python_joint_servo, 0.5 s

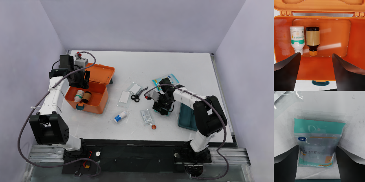R joints 25 99 58 -37 -15 -47, 280 -159 16, 9 31 -95, 96 -28 -1, 62. L joints 5 86 78 -51 9 14, 347 319 178, 52 -10 -85, -19 -98 0, 56. Camera -165 0 978, 51 1 -86, 2 -100 0
right.servo_j([0.435, 1.731, 1.018, -0.642, -0.256, -0.828])
right.gripper.move(0.062)
left.servo_j([0.093, 1.504, 1.357, -0.891, 0.155, 0.240])
left.gripper.move(0.056)

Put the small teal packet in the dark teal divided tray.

right.servo_j([0.411, 1.652, 1.166, -0.876, -0.246, -0.796])
right.gripper.move(0.048)
